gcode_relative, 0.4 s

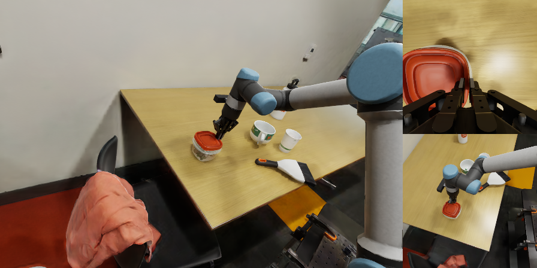R 673 -141 107, 3 4 -100, -28 -96 -4, 7. Camera 296 644 661, 42 -71 -56, -71 -64 29

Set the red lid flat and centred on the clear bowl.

G91 G1 X-0.1 Y0.2 Z0.5 A0.0 B0.0 C0.0 S2.1
